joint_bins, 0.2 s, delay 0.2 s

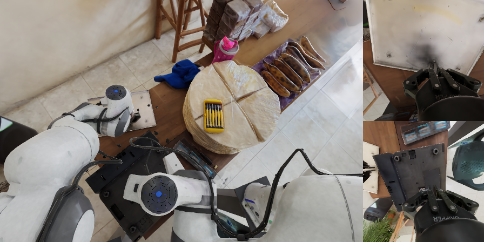R joints 34 0 32 -129 1 129 -39, 204 92 208, 0 0 -100, -97 -24 0, 12. L joints -13 33 -12 -114 11 146 140, 554 133 19, 0 1 -100, 12 -99 -1, 13. Camera 224 100 914, 28 -25 -93, -32 -93 15

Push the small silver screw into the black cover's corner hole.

128 128 128 128 128 128 128 34 128 128 128 128 128 128 128 39
